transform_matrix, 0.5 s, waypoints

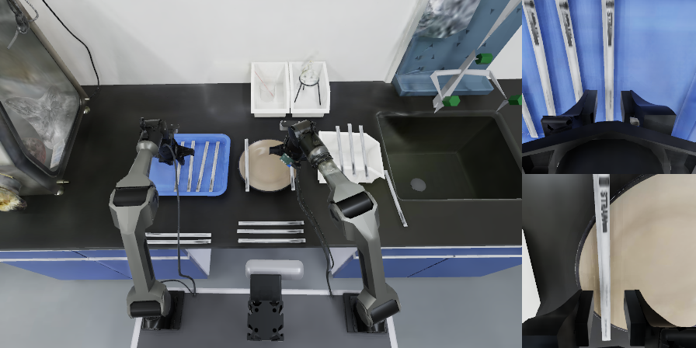R 475 -93 96, 24 5 -97, -1 100 5, 28. L 483 320 57, 12 -2 -99, -1 100 -2, 27. Camera -82 -7 970, 49 2 -87, 1 -100 -1
right matrix: -0.972 -0.015 0.236 0.475 -0.002 0.999 0.052 -0.093 -0.236 0.050 -0.970 0.096; gripper: 0.028
left matrix: -0.993 -0.014 0.115 0.483 -0.016 1.000 -0.017 0.320 -0.115 -0.019 -0.993 0.057; gripper: 0.027

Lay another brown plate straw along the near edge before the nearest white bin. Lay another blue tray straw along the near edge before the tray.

right matrix: -0.958 -0.016 0.286 0.480 -0.007 0.999 0.033 -0.095 -0.286 0.030 -0.958 0.111
left matrix: -0.984 -0.020 0.178 0.490 -0.019 1.000 0.004 0.321 -0.178 0.001 -0.984 0.084; gripper: 0.028
